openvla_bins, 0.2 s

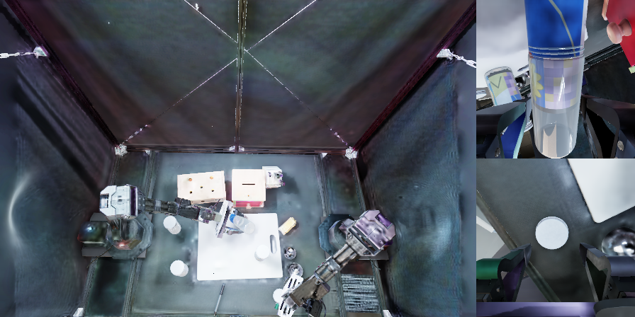R 180 537 1060, -3 45 89, 45 -79 42, 62. L 24 276 1131, 88 29 37, 29 -95 5, 48. Camera 1237, 2 -45 -89

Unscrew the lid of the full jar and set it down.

128 128 128 128 128 128 255 127 135 124 149 135 135 20
